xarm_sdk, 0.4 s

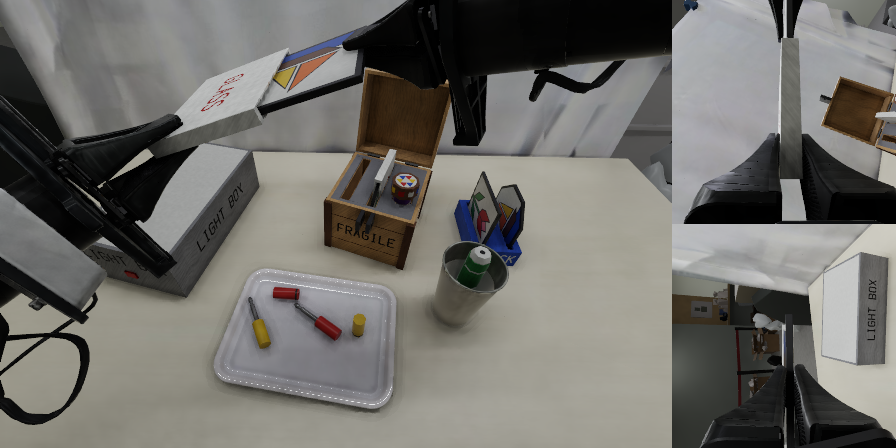R 288 -43 404, 53 78 -33, -6 -36 -93, 5. L 237 108 350, 73 -65 20, -6 -35 -93, 12. Camera 20 -22 492, 68 0 -73, 2 -100 1
right.set_servo_cartesian([288.5, -43.3, 404.1, -109.6, -8.1, -31.1])
right.set_gripper_position(41)
left.set_servo_cartesian([236.9, 107.8, 350.4, -78.0, -17.4, -135.1])
left.set_gripper_position(105)

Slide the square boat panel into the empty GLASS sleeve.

right.set_servo_cartesian([288.5, -32.1, 399.8, -109.8, -7.7, -30.1])
right.set_gripper_position(0)
left.set_servo_cartesian([237.0, 107.9, 350.1, -78.1, -17.4, -135.1])
left.set_gripper_position(0)
